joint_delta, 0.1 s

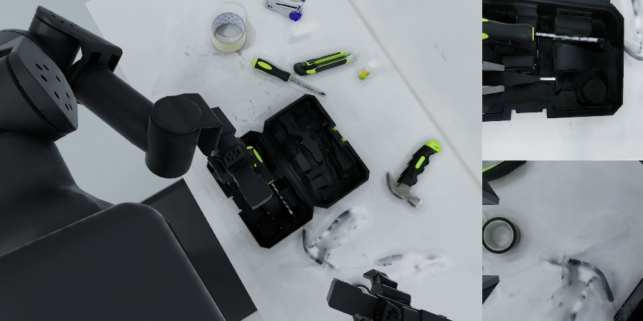R joints -36 -65 68 -118 27 12 71, 308 -240 73, -5 6 -100, 77 64 0, 73. L joints -4 47 -56 -138 -33 69 -60, 212 109 49, 2 -30 -96, -100 -6 0, 16. Camera 167 25 859, 8 14 -99, 86 -51 0

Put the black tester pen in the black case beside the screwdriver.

R508497490505509487500500 L504494501514505490507484
